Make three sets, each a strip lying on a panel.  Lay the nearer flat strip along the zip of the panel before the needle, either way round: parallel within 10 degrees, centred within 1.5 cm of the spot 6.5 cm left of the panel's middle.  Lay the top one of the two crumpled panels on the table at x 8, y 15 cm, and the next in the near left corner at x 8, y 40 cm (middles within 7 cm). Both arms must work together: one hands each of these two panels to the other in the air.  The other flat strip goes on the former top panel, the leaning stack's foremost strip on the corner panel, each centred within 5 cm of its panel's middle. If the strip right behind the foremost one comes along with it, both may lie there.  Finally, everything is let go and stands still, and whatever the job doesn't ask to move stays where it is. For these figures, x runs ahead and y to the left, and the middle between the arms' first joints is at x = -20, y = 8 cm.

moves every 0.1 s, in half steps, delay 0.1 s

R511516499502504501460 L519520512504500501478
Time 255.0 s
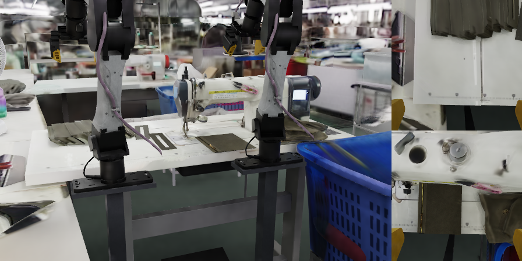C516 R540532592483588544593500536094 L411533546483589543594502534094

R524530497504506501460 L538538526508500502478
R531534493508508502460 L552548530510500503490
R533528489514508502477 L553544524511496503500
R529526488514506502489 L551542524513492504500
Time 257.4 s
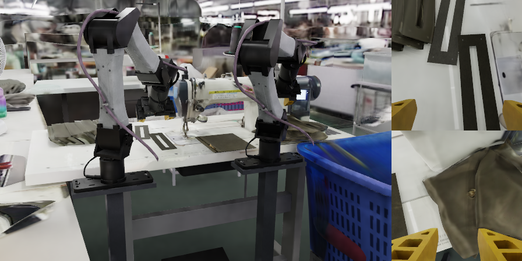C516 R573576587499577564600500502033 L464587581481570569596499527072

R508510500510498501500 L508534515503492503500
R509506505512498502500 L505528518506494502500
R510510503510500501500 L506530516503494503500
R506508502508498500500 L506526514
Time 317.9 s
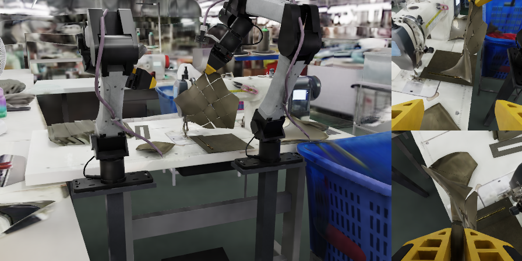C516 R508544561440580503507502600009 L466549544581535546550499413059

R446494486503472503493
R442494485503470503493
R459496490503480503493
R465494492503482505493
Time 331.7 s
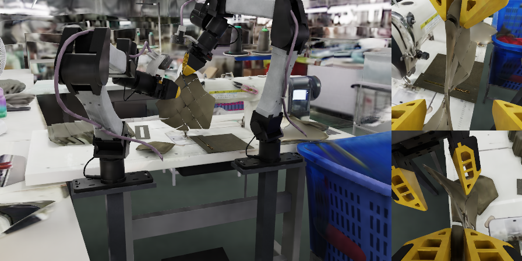C516 R491544556442580484475501597009 L483557550576534555559500419055

L498510506496496501500
L498508506
L499508504
L499504502
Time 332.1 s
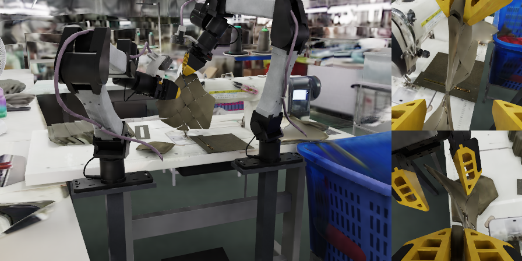C516 R491544556442580484475501597009 L482557550576535555559499420055

hold
hold
hold
hold
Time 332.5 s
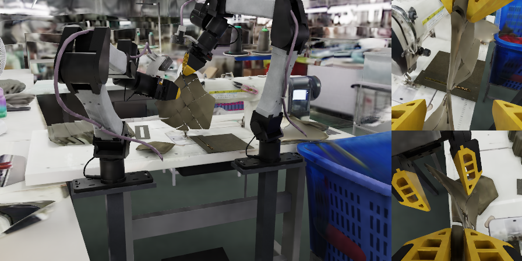C516 R491544556442580484475501597009 L482558550575536556560498420055

hold
L500500500500500500460
L500500500500500500460
L500500500500500500467
L500500500500500500484
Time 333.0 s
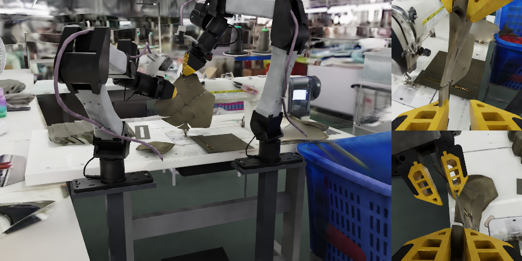C516 R491544556442580484475501597009 L482558550575536556560498420012

L500500500500500500492
L500500500500500500492
L500500500500500500492
R499498498493500517493 L493494496495500517492
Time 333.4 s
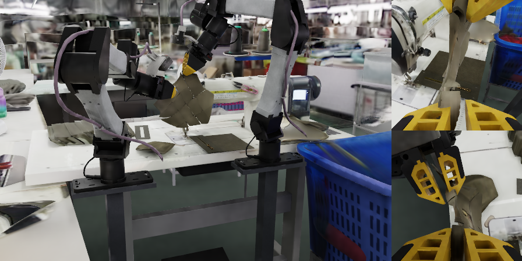C516 R491544556442580484475501597009 L482558550575536556560498420008

R499498498488500532493 L486486492488500532492
R503496490482498545493 L478470498493500546492
R505482485483498551493 L473460507502500551492
R506478481481496555493 L472458508503502553492
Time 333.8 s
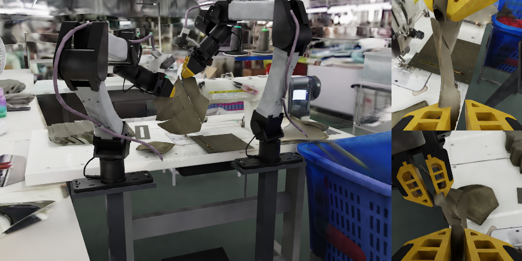C516 R489546557431570481476503597009 L481557547569553548560495420008

R504480480480496554493 L471458508502502555492
R504482480480496554493 L472458508500502556492
R504482478478496554493 L472456508500502556492
R507482477474496551493 L474458511501500552492
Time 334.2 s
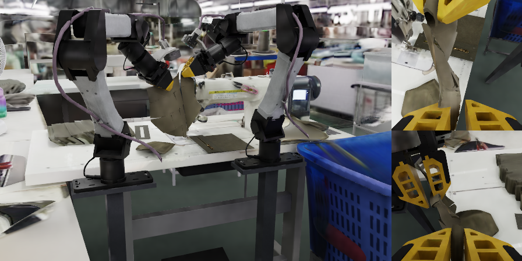C516 R489545557414546478475501597009 L479553545554574541557504418008

R507484477472496544493 L476460512503500547492
R509486476471496535493 L478464512503498540492
R511490476473496521493 L482472511507498527492
R511492478472496517493 L486472512505498525492
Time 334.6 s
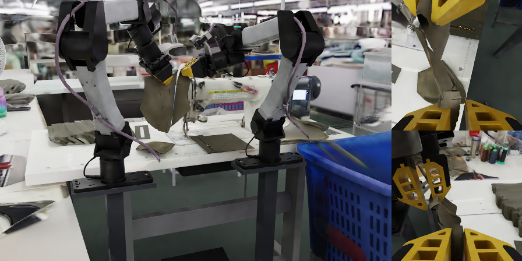C516 R489543556406524476475499597009 L477549545536586536554513416008

R508494481475494520493 L487470509501500523492
R510496480472494523493 L489466507500500527492
R513500477467494519493 L489468507500498527492
R515504477463494506493 L491474510503498518492
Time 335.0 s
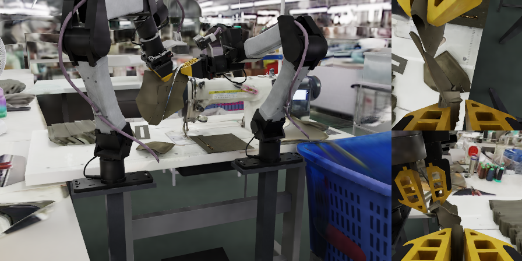C516 R488541556404507474474491596009 L476546544524591533550518415008

R515508479460496494493 L490484512503496509492
R511506484475496494493 L493486510505496504492
R508506486484496497493 L495484509506496502492
R508504488492496500493 L496482507
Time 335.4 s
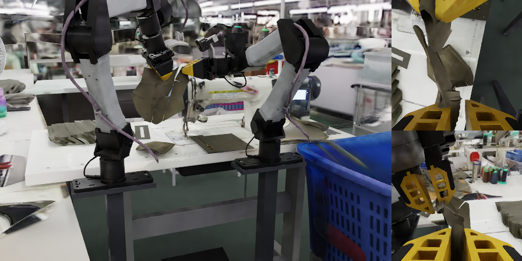C516 R489541556404505474474505596009 L476546545520592533549519415008

R508504488494496500493 L496482507
R507502490 L498486506
R504500493 L499494502
hold
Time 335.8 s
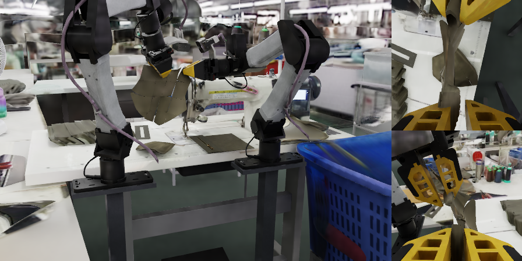C516 R490542554404504472472509596009 L475544546519591536550522416008

hold
hold
R499500504 L502502499
R499500504 L504500499
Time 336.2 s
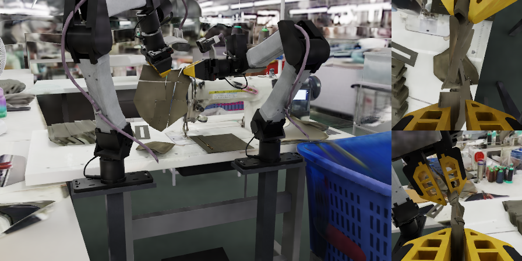C516 R490542553404504471471509595009 L475543546518591536551523417008

R499500504
hold
L502502499
hold
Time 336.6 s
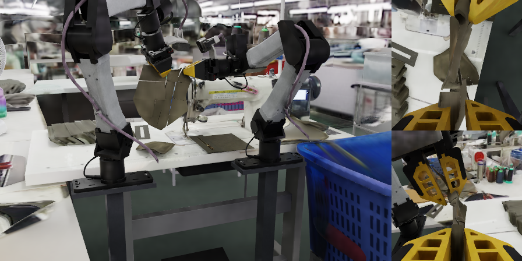C516 R490542553404504471471509595009 L475543546518591536551523417008

hold
hold
hold
hold
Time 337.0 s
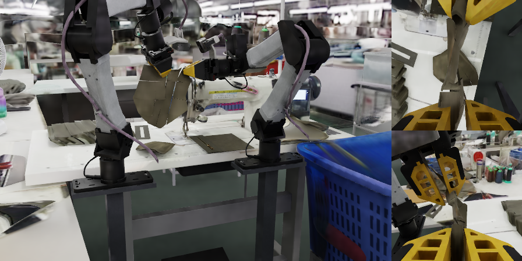C516 R490542554404504472472509596009 L475543546519591536551522417008

hold
hold
hold
hold
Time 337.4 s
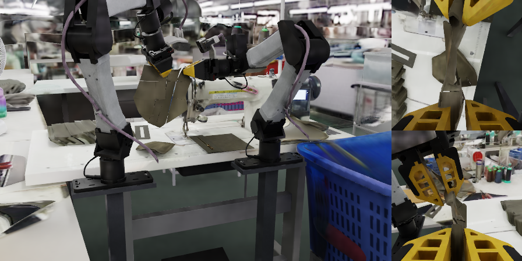C516 R490542554404504472473509596009 L475543546520591535551522416008

hold
hold
hold
hold
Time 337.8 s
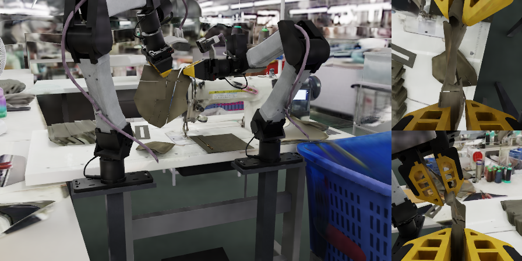C516 R490542554404504472473509596009 L475543546520591535551522416008

R500498500500500500540
R500498500500500500540
R500500500500500500528
hold
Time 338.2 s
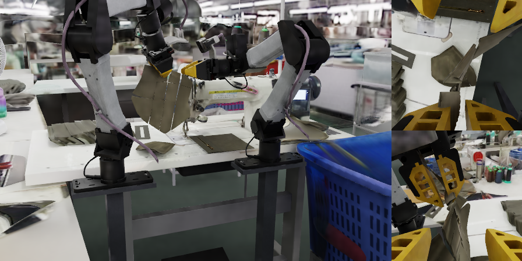C516 R490542554404504472472508596047 L476544546520592535550521416008

hold
hold
hold
hold
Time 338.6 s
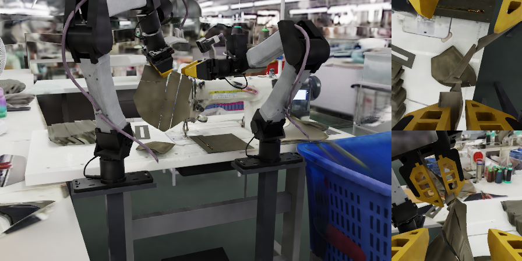C516 R490542554404504472472508596050 L476544546520592535550521416008

R521494508504506493500 L467502498496492499492
R541488516510512488500 L438506498492482498492
R553464526535514494500 L416506494489476497492
R537454524555506504500 L440500490493484494492
